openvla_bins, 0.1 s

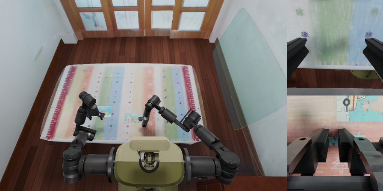R 2 247 1383, -10 50 86, 5 -86 51, 14. L -387 195 1315, 1 57 82, 100 0 -2, 78. Camera 1331, -2 -52 -86

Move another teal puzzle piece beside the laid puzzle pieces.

128 128 128 128 128 128 102 128 128 128 128 128 128 255
